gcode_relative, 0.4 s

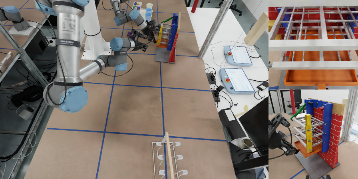R 440 -236 276, 58 65 -50, 74 -67 0, 32. L 538 20 130, 64 -8 -76, -13 -99 -1, 14. Camera 403 -1124 972, -2 58 -82, 100 6 1

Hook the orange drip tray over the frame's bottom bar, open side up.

T1 G91 G1 X0.0 Y0.0 Z0.0 A0.0 B0.0 C0.0 S32.0
T2 G91 G1 X3.1 Y-0.3 Z-0.4 A0.0 B0.0 C0.0 S0.0
